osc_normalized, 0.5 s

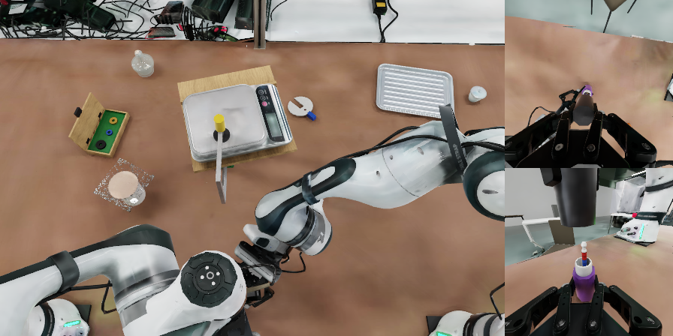R 66 60 48, -75 53 -40, 58 81 -1, 41. L 61 61 205, -1 0 -100, -17 99 0, 41. Camera 3 0 1023, 42 2 -91, 3 -100 -1

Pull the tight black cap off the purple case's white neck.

[0.000, 0.000, 0.000, 0.000, 0.000, 0.000, 1.00, -0.339, 0.061, -0.099, 0.000, 0.000, 0.000, 1.00]
